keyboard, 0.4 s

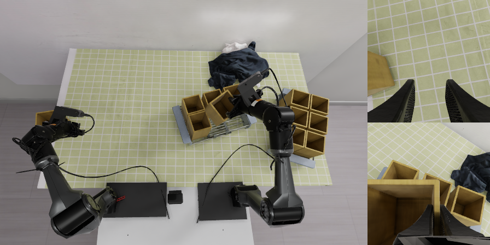R 207 649 336, -32 73 60, 79 -14 59, 6. L -415 770 269, -2 87 50, 98 12 -18, 29. Camera 982, 4 94 35, 100 -4 0

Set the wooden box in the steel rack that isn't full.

R> d32 f39 s4 k5 e9 j1 x6 L> a52 f8 w6 q9 l3
